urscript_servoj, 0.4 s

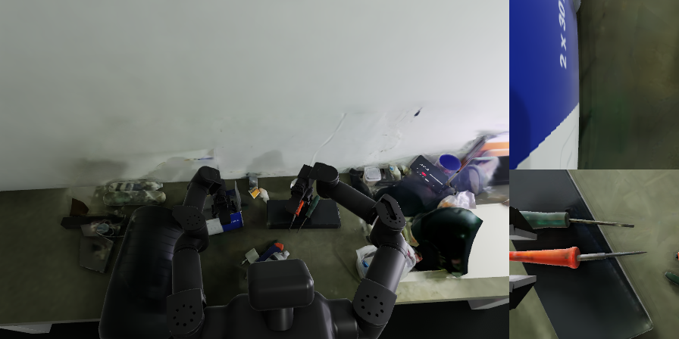R joints -80 -37 85 -80 16 -14 82, 521 -160 129, 6 -4 -100, 53 85 0, 37. L joints -78 11 -92 -16 -35 -71 -53, 520 185 29, -7 -1 -100, -18 98 0, 73. Camera -102 43 1290, 57 -1 -82, -5 -100 -2
servoj([-1.3903, -0.6458, 1.4816, -1.4021, 0.2811, -0.2405, 1.4390]) # right
rq_move(167) # right
servoj([-1.3699, 0.1979, -1.5986, -0.2875, -0.6171, -1.2364, -0.9202]) # left
rq_move(80) # left

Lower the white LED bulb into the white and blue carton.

rq_move(166) # right
servoj([-1.5110, 0.0021, -1.7895, 0.1618, -0.3284, -1.5531, -1.0113]) # left
rq_move(78) # left
